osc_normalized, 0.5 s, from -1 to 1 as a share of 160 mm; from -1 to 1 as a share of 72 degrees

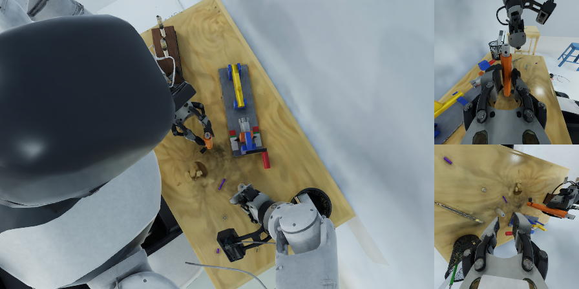R 241 -163 118, -25 50 -83, -3 85 52, 28. L 244 2 120, 26 -97 0, -97 -26 -1, 18. Camera 155 -197 1359, 8 14 -99, 86 -51 0

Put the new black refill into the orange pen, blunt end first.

[0.054, -0.293, -0.272, -0.189, -0.203, 0.320, 0.54, 0.000, 0.000, 0.000, 0.000, 0.000, 0.000, 1.00]
